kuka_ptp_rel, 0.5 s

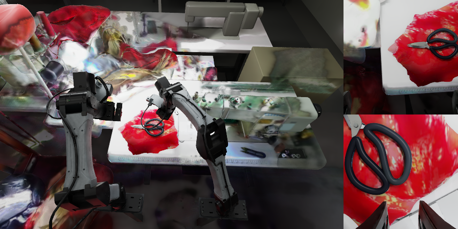R joints 35 127 121 -69 -5 -29, 396 62 130, 16 22 -96, 90 -43 5, 31. L joints 12 76 99 -84 6 12, 271 269 315, 49 0 -87, -2 -100 -1, 98. Camera -134 5 917, 56 2 -83, 5 -100 2

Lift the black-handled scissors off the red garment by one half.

R: PTP_REL {A1 -1.25, A2 7.63, A3 8.87, A4 -1.64, A5 -3.31, A6 -6.21}
R: GRIP(30.2)
